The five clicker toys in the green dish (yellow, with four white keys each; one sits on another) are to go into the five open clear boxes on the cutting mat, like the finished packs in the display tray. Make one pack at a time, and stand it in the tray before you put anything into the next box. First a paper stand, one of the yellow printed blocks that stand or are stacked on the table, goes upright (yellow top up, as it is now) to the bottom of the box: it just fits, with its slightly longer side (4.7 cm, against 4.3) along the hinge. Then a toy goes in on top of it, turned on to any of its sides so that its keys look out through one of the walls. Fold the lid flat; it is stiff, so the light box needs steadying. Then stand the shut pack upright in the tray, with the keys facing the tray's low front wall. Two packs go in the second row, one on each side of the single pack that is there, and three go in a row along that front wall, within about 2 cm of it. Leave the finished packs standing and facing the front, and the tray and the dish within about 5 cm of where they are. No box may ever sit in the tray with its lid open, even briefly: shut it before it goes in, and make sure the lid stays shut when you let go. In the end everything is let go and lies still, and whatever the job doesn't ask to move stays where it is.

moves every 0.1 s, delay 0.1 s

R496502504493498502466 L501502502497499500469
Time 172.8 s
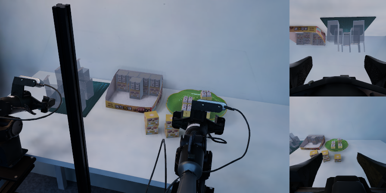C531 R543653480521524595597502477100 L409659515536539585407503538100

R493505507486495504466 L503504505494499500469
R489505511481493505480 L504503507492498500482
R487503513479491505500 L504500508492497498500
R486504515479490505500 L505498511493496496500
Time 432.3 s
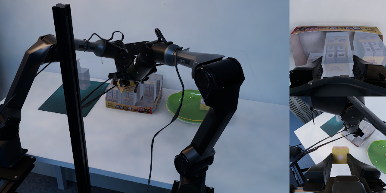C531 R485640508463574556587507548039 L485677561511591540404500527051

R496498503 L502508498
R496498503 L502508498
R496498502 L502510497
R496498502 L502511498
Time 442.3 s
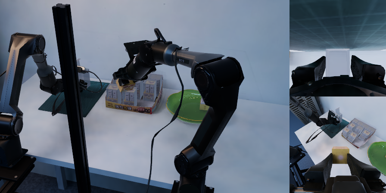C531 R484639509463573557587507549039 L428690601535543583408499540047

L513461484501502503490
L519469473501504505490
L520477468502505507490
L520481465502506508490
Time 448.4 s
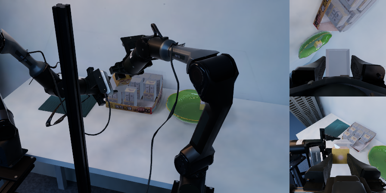C531 R481636513461572558587507550039 L472653527570533563466438571047

R500501504
R500502506
R500502506
R501502507
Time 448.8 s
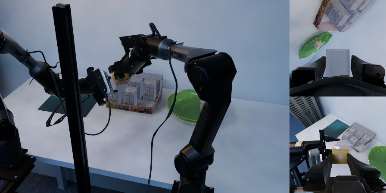C531 R480636515462572558587507549039 L472653527570533563466438571047

R501501508
R501500507
R503500508
R504500510
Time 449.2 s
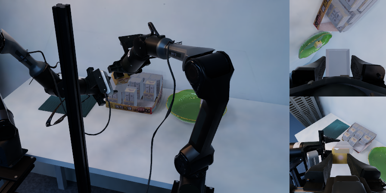C531 R479636516462572558587506550039 L472653527570534563466439571047

R504500509
R505501509
R505502510
R505502509
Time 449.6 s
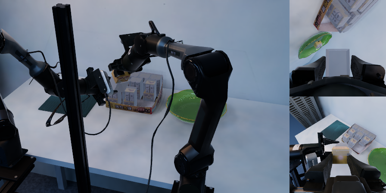C531 R479636518461572558587507550039 L472653527570534563465439571047

R504505508
R500500500500500500490 L502499498
R500500500 L502499498
L502499498
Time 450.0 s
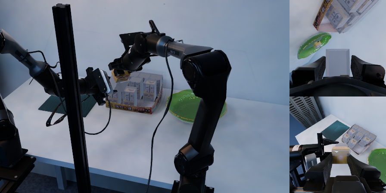C531 R479636519461572558586507550039 L471653528569534564464439571047

L502499498
R504501500 L502499498
R507501499 L502499498
R507501498 L502499498
R509502500 L501500498
R511503502500501499490 L501500499
R510502502
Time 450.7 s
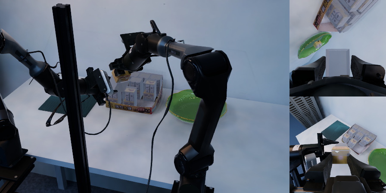C531 R480636519460572557586508550039 L472653527570533563465439571047

R507502501
R504501500 L498502501
R504501500 L498503501
R504501500 L498503501
R504501500 L498503501
R504501500 L498503501
R504501500 L498503501
R503500500 L498503501
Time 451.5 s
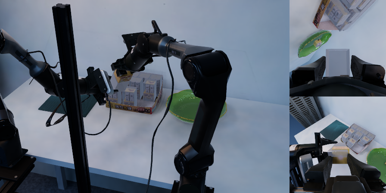C531 R481636520461572557586507550039 L472652527571533563465438571047

R503500500 L498503501
R502500500 L498502501
R502500500 L498502501
R502500500 L498502501
R502500500 L498502501
R502499500 L498502501
R502499500 L498502501
R502500500 L498502501
R502500500 L499502501
R502499500 L499502500
R502499500 L499502500
R502499500 L499502500
R502500500 L498502501
R502500500 L498502501
R502499500 L498502501
R502500501 L498502501
R501502502 L498502501
R500504504 L499502500
R499504504 L499502500
R498506506 L498502500
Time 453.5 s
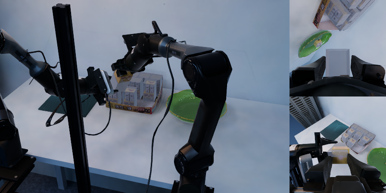C531 R482636519461572558587507550039 L472653527571533563466438571047

R498508507 L498502501
R498508506 L499502500
R498509507 L499502500
R498510508
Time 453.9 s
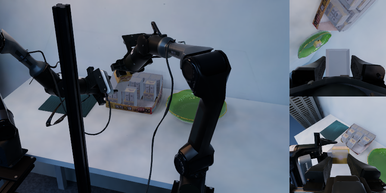C531 R481637520461571558587508550039 L472653528570533563466438570047

R498509507
R498510507
R498510508 L500501498
R498509507 L500501498
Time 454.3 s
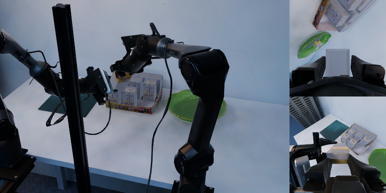C531 R480639522461571558586507550039 L472653528570533563465438570047

R498510508 L500501498
R498510508
R500500500 L501501498
R500500500 L502500498
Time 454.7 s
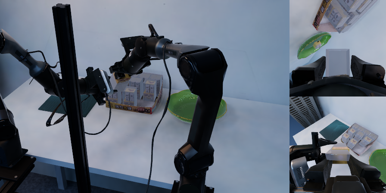C531 R479640522461572558586507550039 L471653528569534564465439571047

L502499498
L502499498
R500501501500500500514 L502499498
R500501501500500500512 L502499498
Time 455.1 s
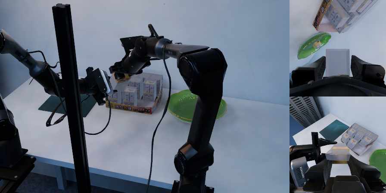C531 R479640522461572558586507550041 L471653528569534564465439571047

R500501501500500500507 L502499498
hold
L499499502
R499501499 L499499502
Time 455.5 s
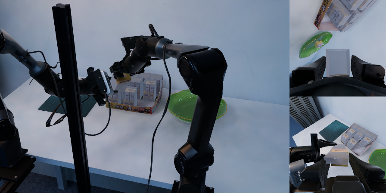C531 R480640523461571558587507549050 L472653527570534563466438571047

R504502487
R510503476 L499499502
R517505469499500499511 L499499502
R520505467498501499511
R526510483496505498506
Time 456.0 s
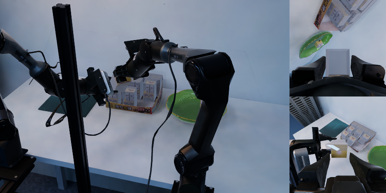C531 R484641516461572558587507549058 L472653527570534563466438571047

R531515498494509497500
R534519510492511496500
R533520514491511495500
R532523517490511495500
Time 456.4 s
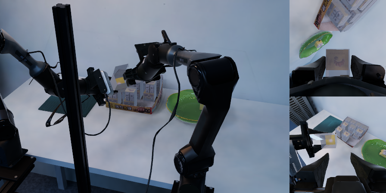C531 R494644516469575559591506541061 L472653527570534563466438571047

R531520518490511496500
R532518520491511497500
R532517520491510497500
R531518520491510497500 L501502499498500498490
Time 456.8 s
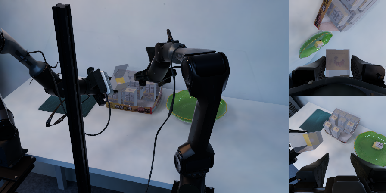C531 R506651522480581555596505528061 L472653527570534563466438571047

R530518519491509497500 L502504498495499496490
R530518519492509498500 L503505496493499494490
R531517519492509498500 L503508495492500494490
R532517519492508498500 L504513493488500491490
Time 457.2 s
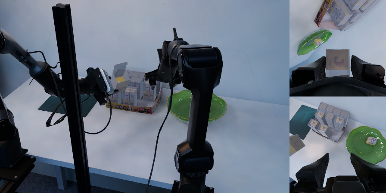C531 R517657529488586549599504516061 L473653527571532562462444573047

R531517519492508498500 L505517491484500489490
R531518519492507498500 L505518490481500488490
R531518519492507499500 L505518491481499488490
R531518519493507499500 L505517491480499488490
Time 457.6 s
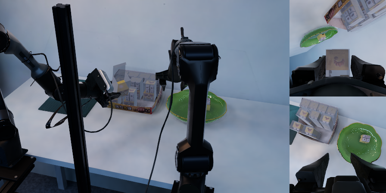C531 R528662536495590544600503505061 L475656524575533557455462581047

R531517519493507499500 L504517491480499488490
R530517519494507499500 L504517491479499488490
R531517519494506499500 L504517491479499489490
R531517518494506500500 L504517492479499489490
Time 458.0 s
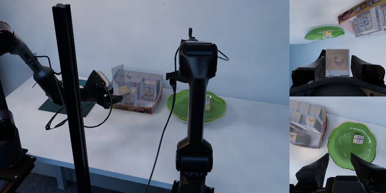C531 R539668543499592539600502496061 L476660521579534551450488586047

R531517518495506500500 L504517492479499490490
R530517518495505500500 L504517491478500490490
R529516518496505500500 L503516491478500491490
R518511512497503500500 L502513493485500494490
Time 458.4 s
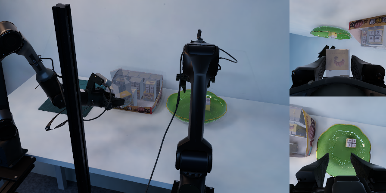C531 R550674550503594535599501489061 L478663519583535545448515584047

R516510510497502500500 L501512494487500496490
R515509510497502500500 L501512495487499496490
R516509510497502500500 L500512495487499496490
R512508506 L500510496490500497490
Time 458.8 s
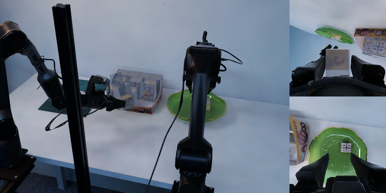C531 R557677555504594534599501485061 L479665517585535540449531580047

R509507505498501500500 L500509496492500498490
R507505505 L499509497493500499490
R506505504 L499509497493500500490
R505504503498501500500 L499509497494500500490
